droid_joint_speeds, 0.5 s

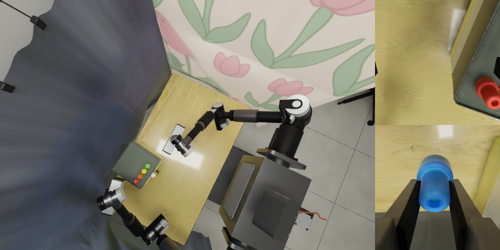R joints 144 -104 37 89 34 -123 72, 455 -65 229, 15 1 -99, 4 100 2, 18. L joints -138 -92 122 -93 -22 134 -51, 567 296 294, 6 10 -99, 20 -98 -9, 81. Camera 353 -54 1359, 5 -11 -99, -90 -43 0

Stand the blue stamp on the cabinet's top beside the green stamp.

[0.43, -0.18, -0.13, -0.44, 0.46, 0.40, -1.08, 1.00, 0.00, 0.00, 0.00, 0.00, 0.00, 0.00, 0.00, 0.00]
